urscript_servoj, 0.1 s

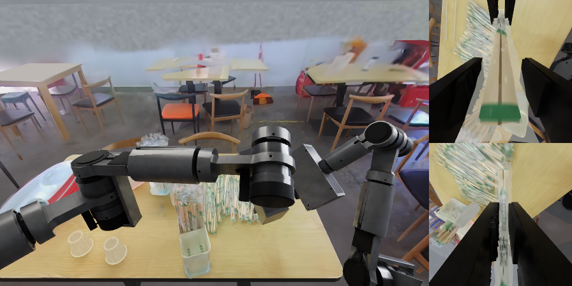R joints 147 -101 -49 -102 14 131 74, 521 -179 199, 17 54 -82, -88 -30 -38, 10. L joints -14 112 -25 -59 -56 98 -25, 477 -108 241, 43 -10 -90, -88 -29 -38, 41. Base. Camera 121 -2 660, 83 0 -56, -1 -100 -1
servoj([2.5656, -1.7706, -0.8582, -1.7854, 0.2491, 2.2879, 1.2893]) # right
rq_move(220) # right
servoj([-0.2520, 1.9609, -0.4383, -1.0369, -0.9789, 1.7050, -0.4362]) # left
rq_move(108) # left
set_base([0.000, 0.000, 0.0000])

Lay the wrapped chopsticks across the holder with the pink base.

servoj([2.5550, -1.7394, -0.8957, -1.7760, 0.3158, 2.2773, 1.3484]) # right
rq_move(233) # right
servoj([-0.2453, 1.9576, -0.4203, -1.0293, -0.9806, 1.6845, -0.4358]) # left
rq_move(112) # left
set_base([0.000, 0.000, 0.0004])
